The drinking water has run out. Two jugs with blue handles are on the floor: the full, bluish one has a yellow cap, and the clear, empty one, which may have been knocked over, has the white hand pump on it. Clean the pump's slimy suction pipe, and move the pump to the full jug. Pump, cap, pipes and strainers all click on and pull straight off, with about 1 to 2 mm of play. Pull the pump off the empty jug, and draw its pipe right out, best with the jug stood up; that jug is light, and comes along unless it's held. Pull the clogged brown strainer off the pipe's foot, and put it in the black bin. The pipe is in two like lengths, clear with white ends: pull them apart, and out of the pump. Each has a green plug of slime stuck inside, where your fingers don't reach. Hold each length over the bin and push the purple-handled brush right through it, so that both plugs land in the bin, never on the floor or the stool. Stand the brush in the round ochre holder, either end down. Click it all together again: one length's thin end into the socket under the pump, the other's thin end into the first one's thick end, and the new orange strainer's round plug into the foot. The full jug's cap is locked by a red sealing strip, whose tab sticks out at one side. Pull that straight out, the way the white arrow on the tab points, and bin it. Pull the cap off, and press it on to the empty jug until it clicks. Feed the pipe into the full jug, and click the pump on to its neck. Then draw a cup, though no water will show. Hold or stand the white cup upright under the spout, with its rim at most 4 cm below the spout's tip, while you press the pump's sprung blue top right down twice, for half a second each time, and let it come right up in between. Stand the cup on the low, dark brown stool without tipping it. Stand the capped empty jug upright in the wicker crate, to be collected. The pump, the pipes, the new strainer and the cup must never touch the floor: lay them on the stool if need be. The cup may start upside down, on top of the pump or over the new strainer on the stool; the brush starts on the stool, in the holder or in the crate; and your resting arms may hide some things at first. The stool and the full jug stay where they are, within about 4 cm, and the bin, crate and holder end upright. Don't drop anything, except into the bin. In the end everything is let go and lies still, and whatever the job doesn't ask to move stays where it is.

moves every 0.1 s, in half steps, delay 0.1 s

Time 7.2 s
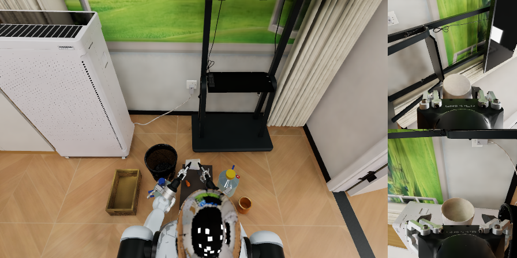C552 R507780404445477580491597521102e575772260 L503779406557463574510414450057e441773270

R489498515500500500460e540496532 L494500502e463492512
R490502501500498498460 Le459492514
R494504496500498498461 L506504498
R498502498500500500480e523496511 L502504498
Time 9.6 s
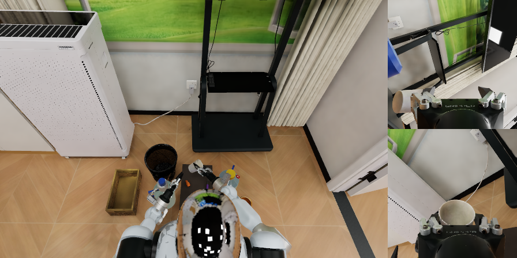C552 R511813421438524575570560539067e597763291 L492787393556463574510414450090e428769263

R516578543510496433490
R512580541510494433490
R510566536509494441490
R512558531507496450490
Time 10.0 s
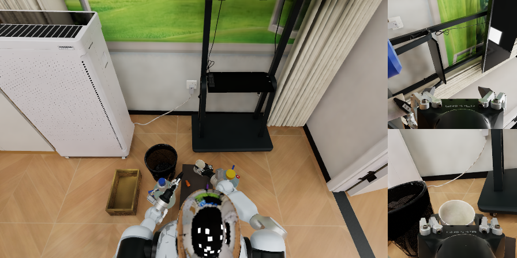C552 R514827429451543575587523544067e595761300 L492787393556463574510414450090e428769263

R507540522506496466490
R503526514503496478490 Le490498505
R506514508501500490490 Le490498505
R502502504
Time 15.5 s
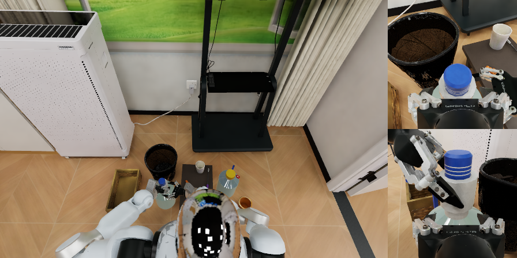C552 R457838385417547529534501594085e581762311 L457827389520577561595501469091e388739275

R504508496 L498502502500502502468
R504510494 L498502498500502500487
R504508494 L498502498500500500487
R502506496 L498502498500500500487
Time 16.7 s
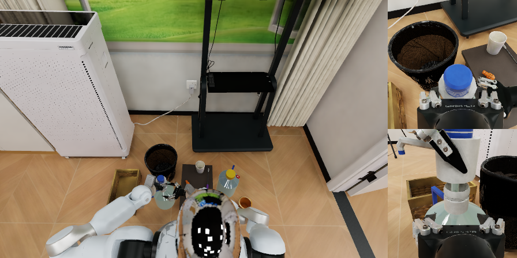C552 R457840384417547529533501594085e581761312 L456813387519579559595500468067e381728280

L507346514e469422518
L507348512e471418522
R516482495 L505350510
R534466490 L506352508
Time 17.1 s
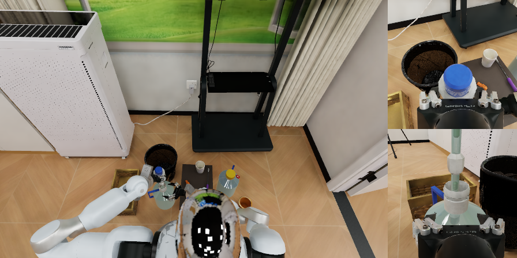C552 R458839384417547529533501594085e583760311 L456785388520579558595500468067e375714282

R561430483502502500495 L505364512506502500490
R581400476504502500495 L503380512508502500490e487430513
R565370487524506495480 L510416507518514497490
R540352500542512490482 L524446503528526495490
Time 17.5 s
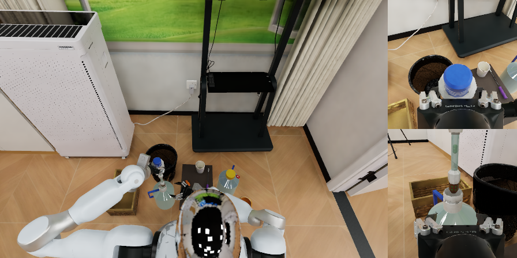C552 R472826382419549533536496593078e599756307 L458761389522576561594500466067e372701283

R512354491542510494474 L526502491528532495490
R510372493538508494482 L527534487528534493490
R508414496526506495484 L521590483520530493490
R502444494516504497492e509502481 L515624487518524495490
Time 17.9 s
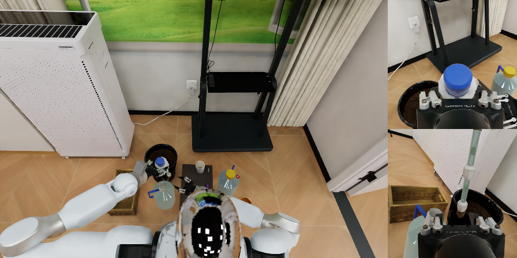C552 R478800384426542553542467585050e611751302 L464760390542559569583506445067e371687277

R500478494508502500500e501506486 L511626487512518495490
R500492496 L509610489510516495490
L506570500508510496490
L502546500504504496490
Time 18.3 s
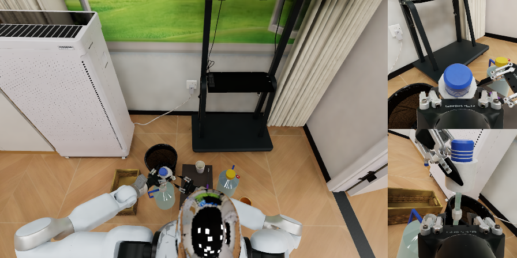C552 R478795383427540556543462582045e612751300 L467782388553550568575510435067e372698279

L502514502
L502504500
L502496500
L502494500
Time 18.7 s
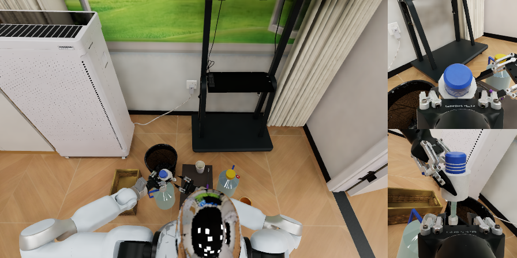C552 R478795383427540556543462582045e612751300 L467786388554549569574510434067e372702279

L504496502
L504496502
L502496500
L502496500
L502496500
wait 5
R485510513
R467520524498500498500
R448528537
R440532543498500498500
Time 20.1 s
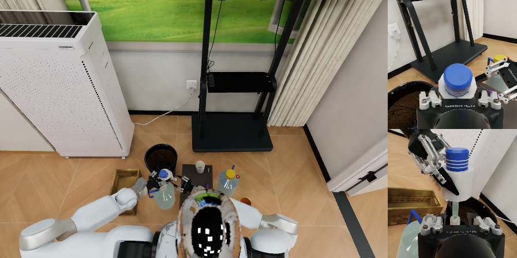C552 R472798387428541556543463583045e606754303 L468786388555548569574510434067e372702279

R452528537
R465520528
R483512517500500500461
R492504506500500500461
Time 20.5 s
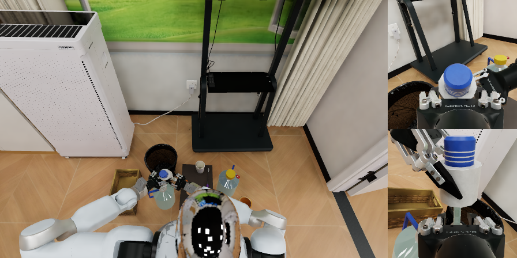C552 R466803392428541556543464583039e598756308 L468786388555548569574510434067e372702279

R498500500500500500473
R498498500500500500492
R498498500500500500492
R496498500500500500492
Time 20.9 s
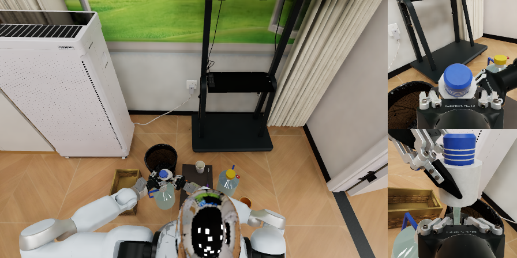C552 R465803392428541556543464583014e598757308 L468786388555548568574510434067e372702279

R500504500 L498492500
R504510500 L496484498
R508522506 L496472494
R515538509 L496464492
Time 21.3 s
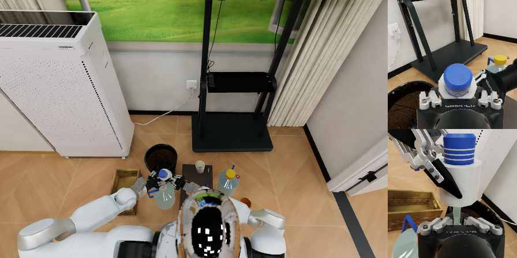C552 R465803393427540556543464583014e597757308 L466784387554549568574510434067e372699279

R519542511 L499466490
R512530505 L495478490
R528506497496500502490 L498490494
R543486488492500504490
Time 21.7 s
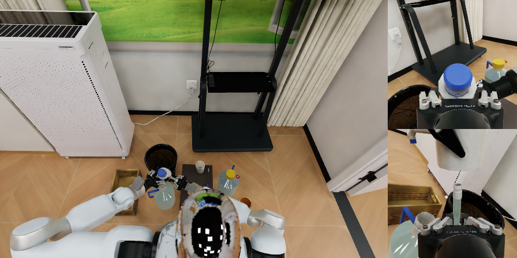C552 R468809394428541556543464583014e599756307 L466778386555548569574510434067e371693278

R569462482492500506490
R583448476492500508490e578472452 L498504500
R595448471491500511490e581466442 L510524495496500502490
R594450469491500513490 L522542493494498504490
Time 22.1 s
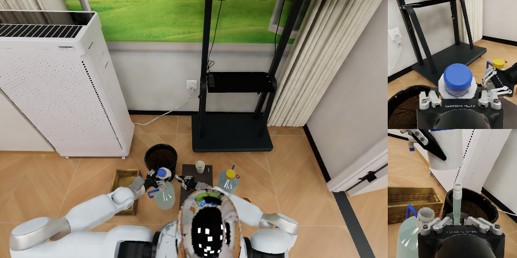C552 R482802389425541552544472585014e611751301 L466779386555548568574510434067e371695278

R601462471491500511490 L547578485488496505490
R602472469488500509490 L565610477482494507490
R600484469488502509490 L577624472480494505490
R596490469490502509490 L575622476482496505490
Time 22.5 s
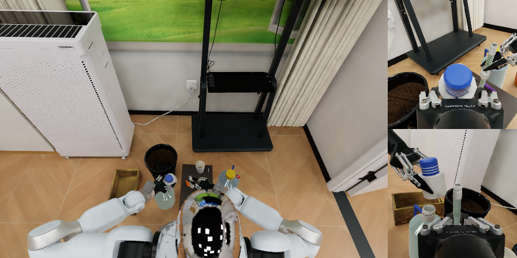C552 R501795383422539549546483587014e626741290 L476796383550557565576508435067e375713280

R581500474492500506490 L573626478482494507490e565632509
R569502480492500506490e530466462 L573626478480494509490e574626506
R545500488494500504490e516480471 L575626474480494507490
R534502494 L571626476480494507490
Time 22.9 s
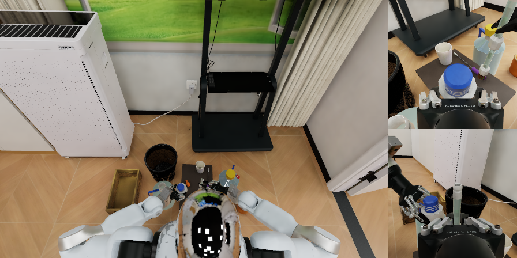C552 R516794378420537546547491588014e634733282 L492821378544567559578504437067e388739283

R516500497 L565616475482494507490
R506500498 L555600481486496507490
L537572486488498505490
L522548491492498504490
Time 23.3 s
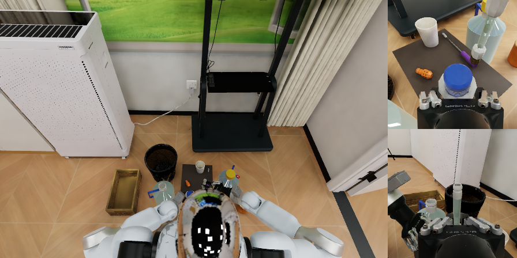C552 R519794377420538547547491588014e636731280 L504841374539575553580501440067e402754286

L508522498
L506510496e503500510
L500504498e497496510
hold
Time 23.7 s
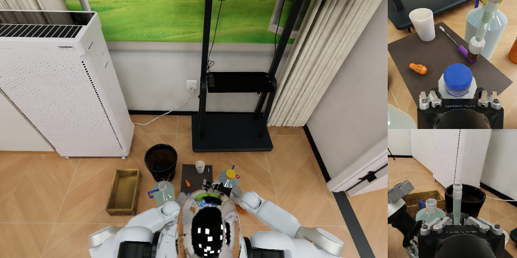C552 R519794377420538547547491588014e636731280 L506846373538577552581500441067e406757287

L500504496
L502504496
L500502496
hold
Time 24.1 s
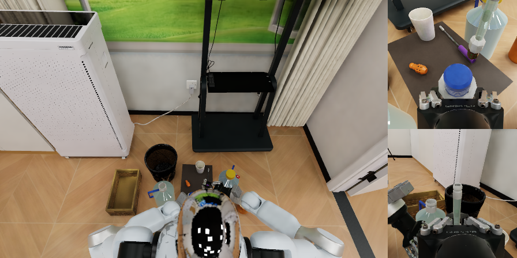C552 R519794377420538547547491588014e636731280 L506846373537577552581501441067e406756288

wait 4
L500508500
L502518500
L502522498
L502520498
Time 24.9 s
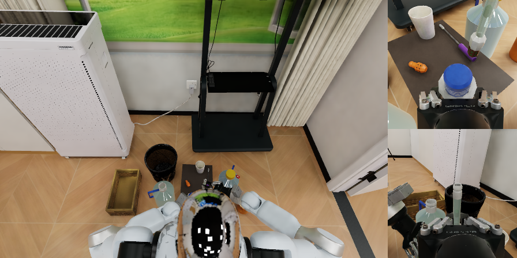C552 R519794377420538547547491588014e636731280 L506848373537577552581501441067e406757288

L502516498
L502514498e499496512
L502506498500500500528e497494514
L498502500502502500528
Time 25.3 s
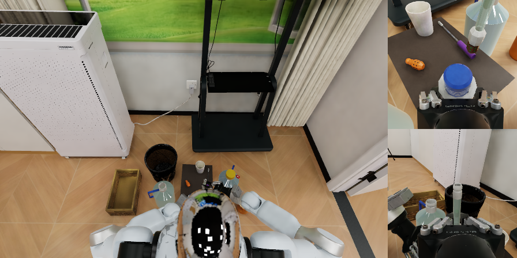C552 R519794377420538547547491588014e636731280 L507850372538577552581500441069e406757289

L487484489500500500523
L479468473498500502507
L478426463506504496495
L480392461512508491494
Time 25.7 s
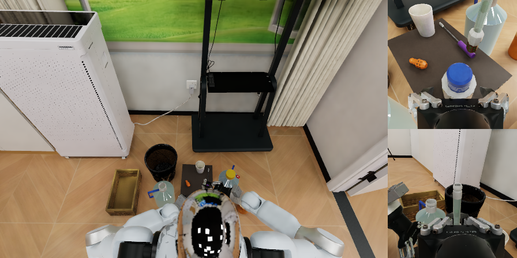C552 R519794377420538547547491588014e636731280 L504845369538576552580501440094e402753288

L507372482523516483476
L542360508537524472479
L549400515541526472467
L545440516539526474477
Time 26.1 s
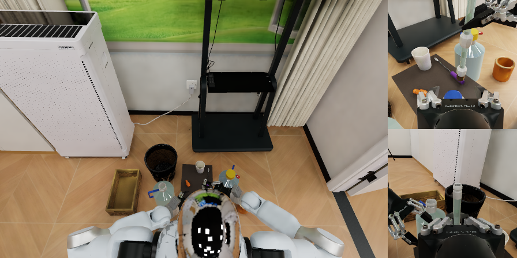C552 R519794377420538547547491588014e636731280 L508819369556557561572503431069e390742284

L526480509525518483480
L509498510514510491490
L506504502506504496495
L500506502
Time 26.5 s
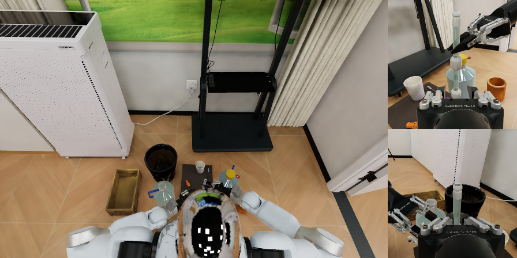C552 R519794377420538547547491588014e636731280 L514812371569538562564508424046e390742284

L500506500
L500504498
L500504498
L500504498
L500504498
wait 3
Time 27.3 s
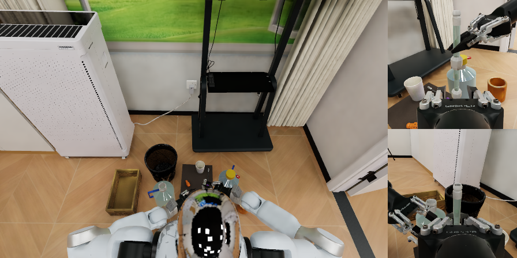C552 R519794377420538547547491588014e636731280 L514812371569538562564508424045e391743285

hold
L515510513
L529518524
L546522538
L553528547498500500500
L542524540
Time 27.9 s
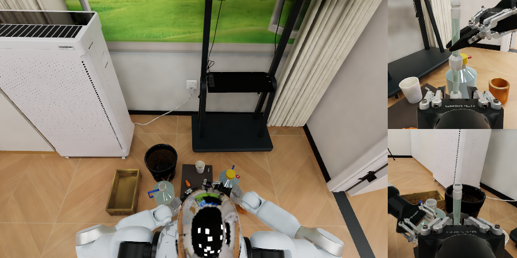C552 R519794377420538547547491588014e636731280 L521817376569538561564507424045e396748288

L528516531
L511512515500500502461
L504502506500502500461
L500500502500502500472
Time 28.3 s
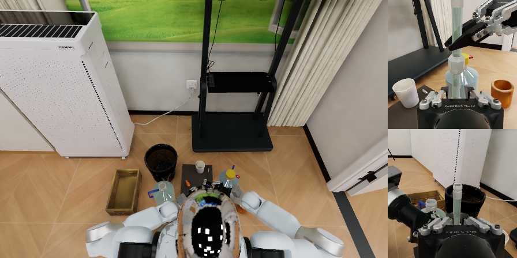C552 R519794377420538547547491588014e636731280 L526820381569539561564507424024e402753291

L498498502500500500491
L498498502500500500491
L498498502500500500491
R500490502 L496508502
R500482502 L496520500
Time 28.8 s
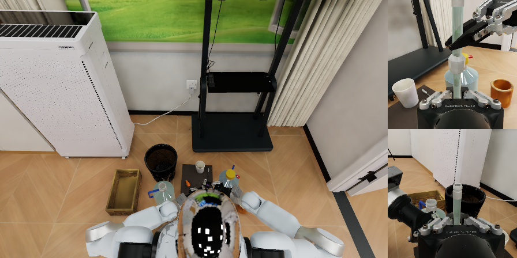C552 R519794377420538547547492588014e636731280 L526820381569539561564507423015e403753292

R500470500 L496536502
R500462498 L498544506
R501478512500502500490 L481516519498492500490e509510489
R499496526500506500490 L462486534496486502490e493498484
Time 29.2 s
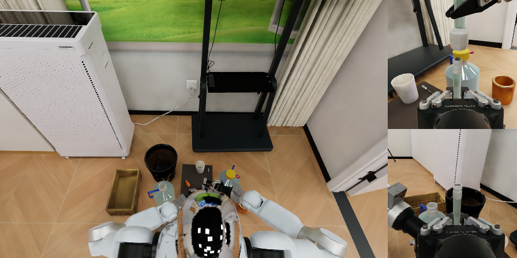C552 R519788376420537546547492588014e636729280 L525826382569539561564507424015e404754291

R499532556498512500490 L435446562496476500490
R498558578496516502490 L418422578496470500490
R497578594496520500490 L412412583496468502490
R495588598496520500490 L416408583496470502490
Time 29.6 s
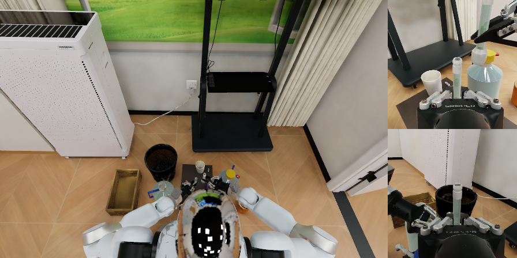C552 R518795388424537553555494583014e631737284 L510818394555544571577505437015e400752289

R481590595496520500490 L416406585498470500490
R473592594496522500490e410576539 L412406587498468500490e494494500
R450592581494520500490e398576537 L412410585496468502490e502502504
R442592575494522500490 L412408585498468500490
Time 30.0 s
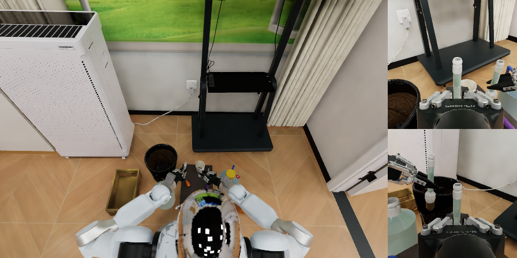C552 R513813407432538562566496575014e615751292 L492802410537549579590504456015e397749290

R429590562494520500490 L412408585498468500490
R421584556494520502490 L410410585496468502490
R428574544496516500490 L424414578498472500490
R438564535496514500490 L432422570500476500490e503482552
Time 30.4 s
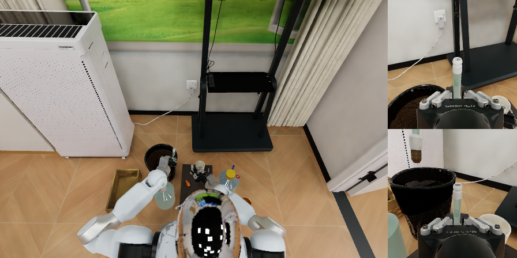C552 R499830419441540570577500564014e593762300 L473786426517554583597504477015e399749295

R463544528498510498490 L451450549500482500490e490472547
R475528517498506498490 L466466534500490502490
R491512511 L491490513
R496502504 L496494504
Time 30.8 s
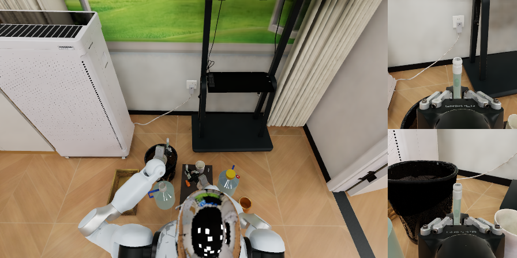C552 R491838423446541573581501559014e580765304 L465777434508555583599504487015e399746302

R498498504
R500500504
R500498504
R498498504
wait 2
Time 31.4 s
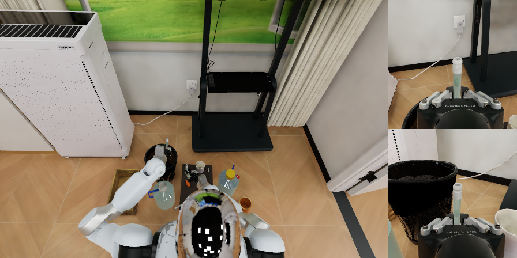C552 R491838424446541573581501559014e580765304 L464777435508555583599504488015e399746303

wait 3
R500510498
R500520498
R500526498498498498490
R498524498
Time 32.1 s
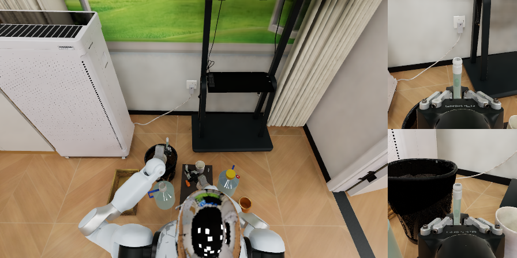C552 R491840424446542573581501559014e578765305 L464777435508554584599504488015e399746303

R500514502
R498512498
R500508500e503494512
R498504498e505494510
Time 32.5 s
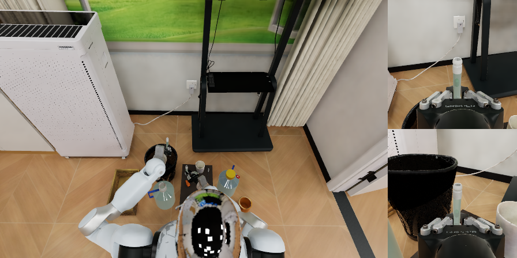C552 R491843424446542573581501559014e577765306 L464777435508554584599504488015e399746303

R502504498500498498528
R506502498500500498528
R519492481500500500522
R528484464500500500507
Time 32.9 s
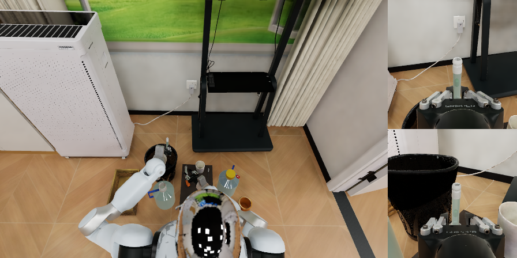C552 R491841423445542573580500560040e581764305 L464777435508554584599504488015e399746303

R539464444
R536438430498498502500
R504398458498492506500
R473374489498488508500
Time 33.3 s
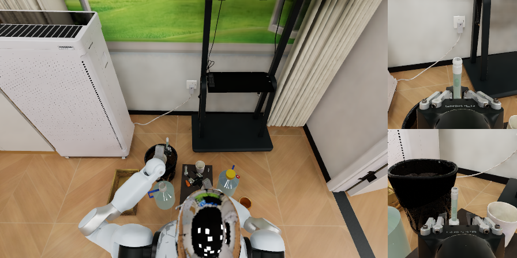C552 R498832412445544571579501561041e593763299 L464777435508554584599504488015e399746303

R455350512501488510500
R457348518500488508500
R449352519500484508500
R443356521501482510500
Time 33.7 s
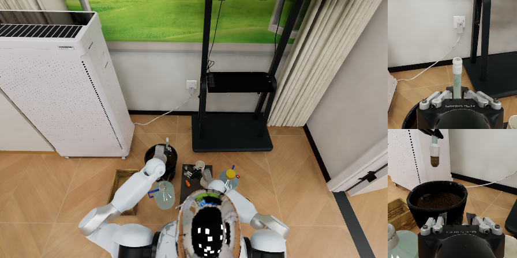C552 R490808414437542565574506567041e598759302 L464777435508554584599504488015e399746303

R433384528501480510506
R423414530499478512506
R441448523498484508505e464492546
R467472518500490504500
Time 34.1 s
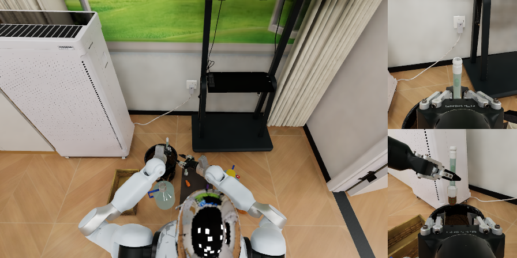C552 R476787418425537554562512577046e596755312 L464777435508554584599504488015e399746303

R486490509
R498496506
hold
hold
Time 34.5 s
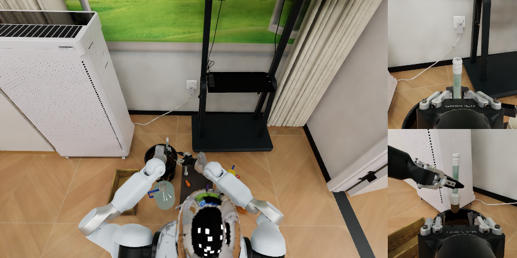C552 R473785420423537552560513579047e592754316 L464777435508554584599504488015e399746303

hold
R483504511500500498500
R465508522498500494500
R448518533500500494500 Le483474513
R442526541 Le477466517
R456530530
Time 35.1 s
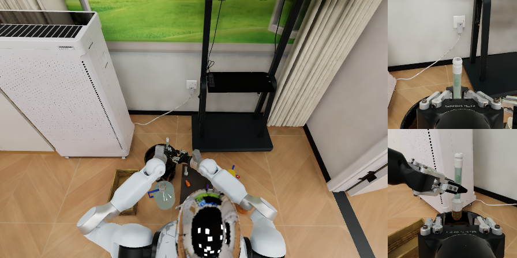C552 R464787426424538552560512579047e585754321 L464777435508554584599504488015e397744304

R471522522e472486530
R489512513498500498462e493484522 Le483470515
R496506506500500496462 Le477464517
R500502500500500498473 L494500502
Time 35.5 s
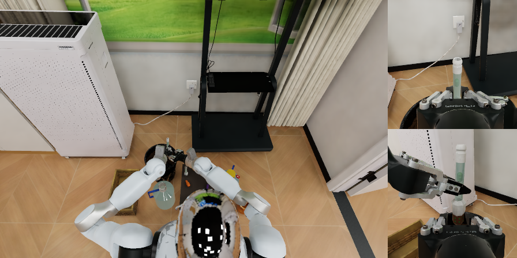C552 R460789429424539552560512579030e580752325 L465777435508554583599504488015e396741305

R500504496500498498488
R502506498500498498488
R500504498500500500488 Le489480511
R502512496 L500492502e489476513
